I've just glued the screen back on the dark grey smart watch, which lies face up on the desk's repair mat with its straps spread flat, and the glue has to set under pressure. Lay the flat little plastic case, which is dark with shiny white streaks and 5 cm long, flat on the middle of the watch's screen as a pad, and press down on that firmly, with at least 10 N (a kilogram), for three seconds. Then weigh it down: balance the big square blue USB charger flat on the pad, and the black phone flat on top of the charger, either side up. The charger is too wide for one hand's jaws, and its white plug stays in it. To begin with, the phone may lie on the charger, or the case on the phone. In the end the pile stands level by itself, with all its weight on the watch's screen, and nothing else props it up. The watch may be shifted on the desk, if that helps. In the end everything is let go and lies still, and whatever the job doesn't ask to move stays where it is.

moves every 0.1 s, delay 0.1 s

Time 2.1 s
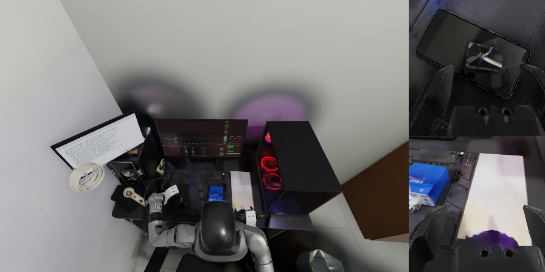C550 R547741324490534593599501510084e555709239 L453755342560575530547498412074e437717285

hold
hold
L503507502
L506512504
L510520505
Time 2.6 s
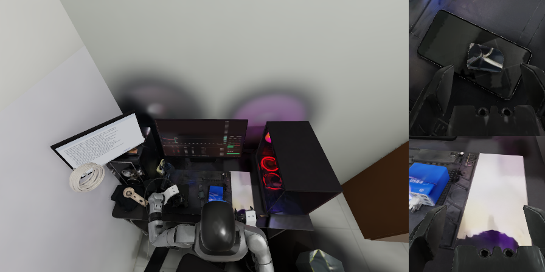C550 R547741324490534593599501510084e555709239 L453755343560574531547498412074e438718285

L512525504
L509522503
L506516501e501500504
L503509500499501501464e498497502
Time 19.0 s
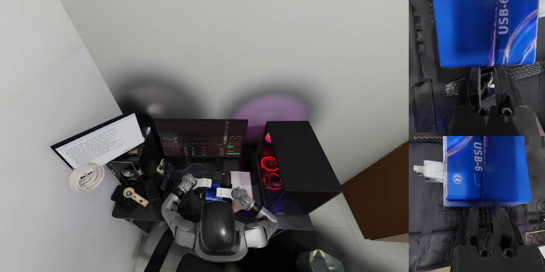C550 R513751349441573533509465593015e570717302 L490753350551586494493497400014e447710313

R454497497500491502500 L476492497501499495500
R456497497500492502500 L479492499501499494500e484491490
R460497497500492502500 L483492499501500494500e487491492
R469497496500493502500 L491494499501501494500
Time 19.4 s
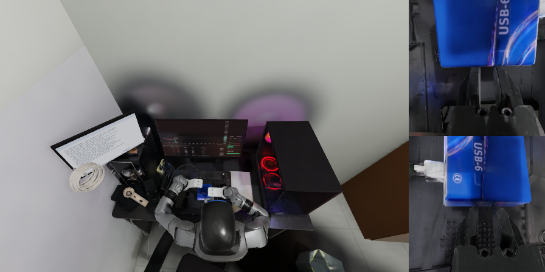C550 R501751349439574529503466594015e563718307 L478753349552586496498497400014e441708309

R475497496500494502500 L498495499501501494500
R482496495500495503500 L504495499501502495500
R484495495501495503500 L507494500501502495500
R486494495501496504500 L510494500502503495500
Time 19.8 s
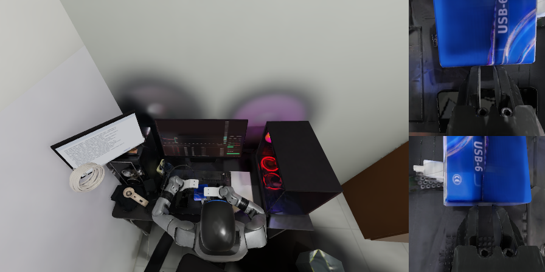C550 R499752349440575527502467594015e560718309 L475753349552585497499497400014e440706307

R486493495501496504500 L509494500502502495500
R486492495501496504500 L509495500501502496500
R486493495501495504500 L510494500501503496500
R486493495501495504500 L510495500501503496500
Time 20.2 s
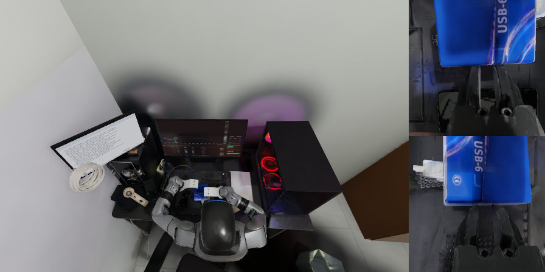C550 R499752349440575527502467594015e560718309 L475753349553585497499497400014e440706307

R486492495501495504500 L509495500501502496500
R486492495501495504500 L509495500501502496500
R486492495502495504500 L509495500501503496500
R486492495502495504500 L509495500501503496500
R486492495502495504500 L509495500501502496500
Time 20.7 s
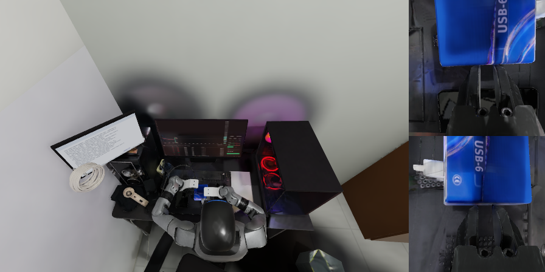C550 R499752349440575527502467594015e560718309 L475753349553585497499497400014e440706307

R486492495501495504500 L510495500501502496500
R486494496501496504500 L509497501501502496500
R486496497501496504500 L509499502501503496500
R485500497502496504500 L509503502501503496500
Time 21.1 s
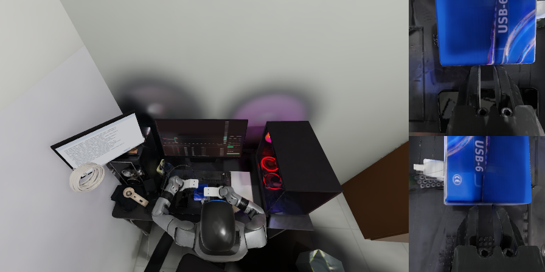C550 R499753349440575527502467595015e559718309 L476753349553585497500497400014e440707308

R485502497502495504500 L508506502501503496500
R484501496502495504500 L507505501502503497500
R484499495501495505500 L507504500502503497500
R484496494501495505500 L508501499501503498500
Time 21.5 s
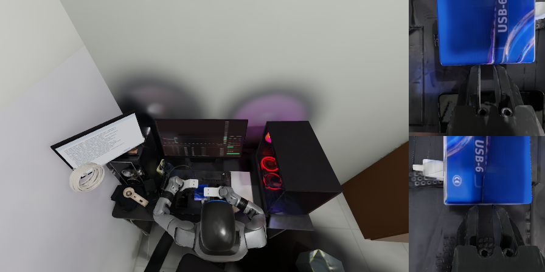C550 R499755350440575528502466594015e559719309 L476755350554584498499498400014e441708308

R485495493501495505500 L508501499501503498500
R485495492500495504500 L508501499500502498500
R485495492500495504500 L508500499500502498500
R485495492500495504500 L508500498500503498500
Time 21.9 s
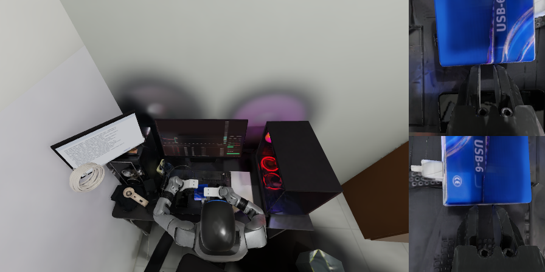C550 R499755351440575529502466594015e559719309 L475755350554584498499498400014e441708308

R485495492500495504500 L508500498501503498500
R485495492500495504500 L508500498501503498500
R485495492500495504500 L508500498501503497500
R485495492500495504500 L508500498500503497500
R485495492500495504500 L508500498500502497500
R485495492500495504500 L508500498500502498500
R485495492500495504500 L508499498500502498500
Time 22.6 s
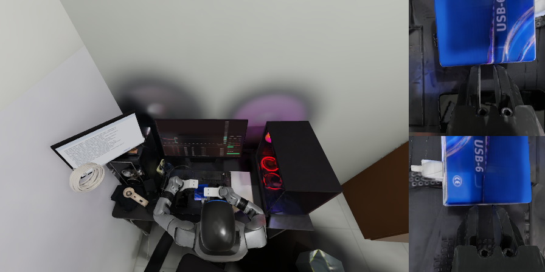C550 R499755351440575529502466594015e559719309 L475755350554584498499498400014e441708308

R485495492500495504500 L508499498500502498500
R490496494500496503500 L505499499
R495497496500497502500 L502500500500501499500
R500498498500499501500 L498500500
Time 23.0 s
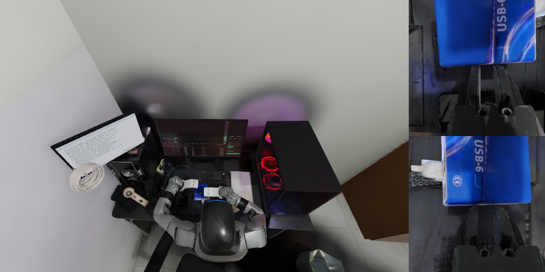C550 R499755351440574529502465594015e559719309 L475755350554584498499498400014e441708308

R504500500500500500500 L496500501500500500500
R513498500 L487498501
R522497500 L477497501
R523494494 L477497502501493500500
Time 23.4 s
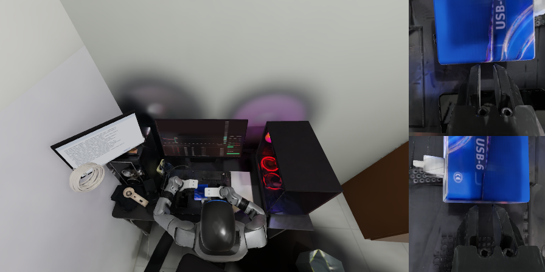C550 R502755351440574529501464593015e562719308 L473755350555584496497498400014e440708307

R515491488 L483499502502488499500
R514484478 L487501500503477497514
R520481473 L487501501504469496514
R519482474 L485500502505462495519
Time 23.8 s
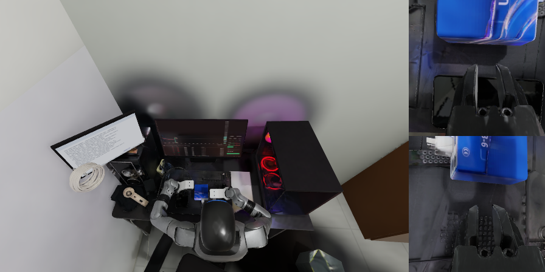C550 R509750346440574530501463593015e568718304 L469757349556582510518500402027e437707301

R513485479 L486498504506460494512
R506492487497501502500 L485498505507459494517
R503498492496501501500 L483497505507459495511
R500502494496501501500 L482497505507458495517
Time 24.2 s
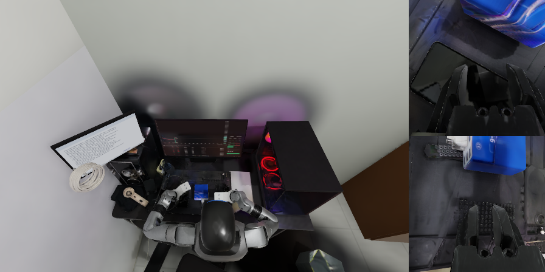C550 R512746342440573531501461592015e573716300 L465758348549577541562502421048e433708289

R501503495496501501500 L481497504507458496511
R500503495496500501500 L481497504507459496517
R501503495496501501500 L480498503507459496512
R501502497497501501500 L480500501506461496516
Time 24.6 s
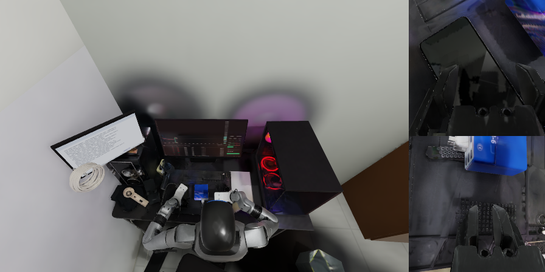C550 R512746341439574530501463593015e573716300 L461759349527570566592502461069e435713279

R501502498 L480501499505462497510
L483501498503472499509
L486502496502479500505
L489503496500489501500
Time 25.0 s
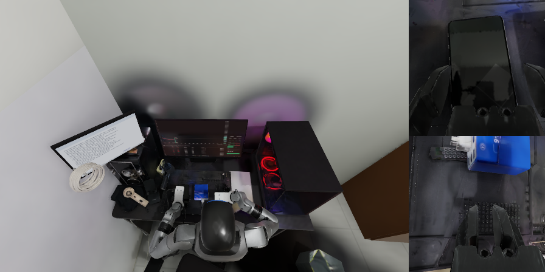C550 R513747341439574529502465594015e573716300 L457759349503565576600499497083e440720273

L494503496499495501500
L495502496
L496502496
L497502496
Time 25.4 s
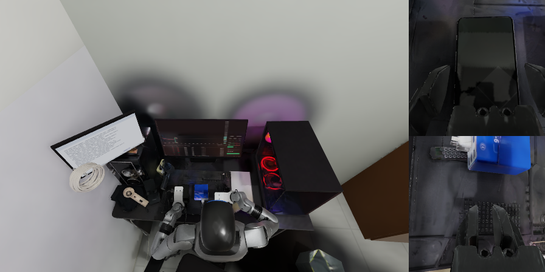C550 R513747341439574529502465594015e573716300 L456759349500565576600498501083e441721272

L497503496
L497503497
L498502498
L498501499
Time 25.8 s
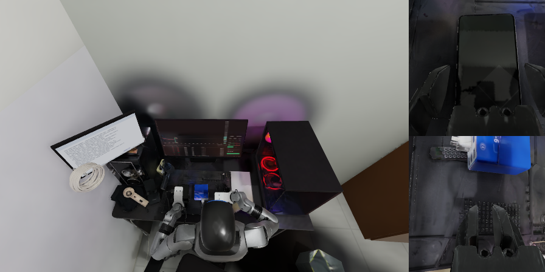C550 R513747341439574529502465594015e573716300 L455759348500566575600499501083e441721272

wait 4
L500502502
L501505503
L502509506500501500500
L504511507
L503512506
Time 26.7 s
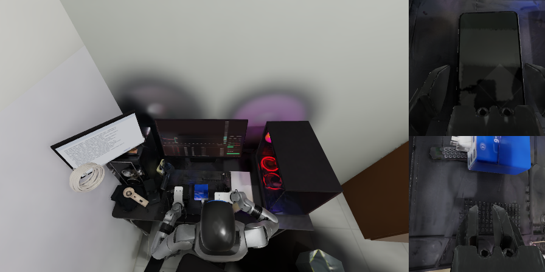C550 R513747341439574529502465594015e573716300 L455761350500566575600499501083e441722273

L503513503
L502511501
L502509501
L502504502
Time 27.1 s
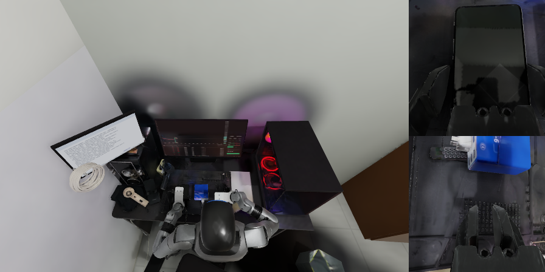C550 R513747341439574529502465594015e573716300 L455765350500566575600499501083e442723274

L502503501
L502503499499501500481
L503503498499501500481
L503504498499501500488
